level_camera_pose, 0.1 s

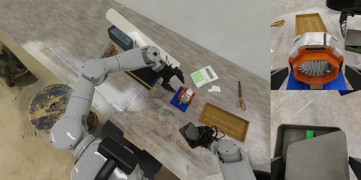R 347 926 59, -28 87 42, 83 0 55, 89. L 260 822 319, 71 47 -53, -60 1 -80, 84. Camera 954, 0 94 34, 100 0 0
R587731265472587542583500555089 L565705330571547447440501420084

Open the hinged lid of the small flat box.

R587732265473587542583500555090
